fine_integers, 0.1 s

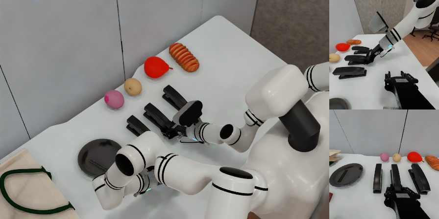R 448 -15 17, 76 6 -64, 8 -100 0, 31. L 291 88 41, -2 -77 -64, -100 3 0, 47. Camera -230 621 1426, 43 -39 -82, -68 -74 0
44793,-1486,1737,-28156,-1183,-13147,3134,29150,8818,4109,16753,-17211,7778,4721

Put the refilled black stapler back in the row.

44774,-1393,1519,-28132,-1209,-13199,0,29172,8815,4114,16746,-17211,7789,4806
